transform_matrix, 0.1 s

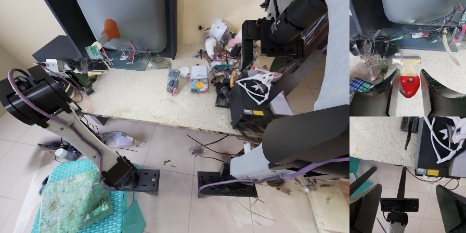R 275 -225 321, 49 1 -87, 1 -100 0, 87. L 425 473 162, 99 -5 12, -5 -100 0, 32. Camera -76 0 568, 56 4 -83, 4 -100 -2
right matrix: 0.871 0.009 0.490 0.275 0.007 -1.000 0.007 -0.225 0.490 -0.003 -0.871 0.321; gripper: 0.087
left matrix: -0.124 -0.049 0.991 0.425 0.009 -0.999 -0.048 0.473 0.992 0.002 0.124 0.162; gripper: 0.032

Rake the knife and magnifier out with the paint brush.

right matrix: 0.862 0.003 0.506 0.276 0.001 -1.000 0.005 -0.225 0.506 -0.004 -0.862 0.324
left matrix: -0.135 -0.046 0.990 0.428 0.003 -0.999 -0.046 0.475 0.991 -0.003 0.135 0.165; gripper: 0.000
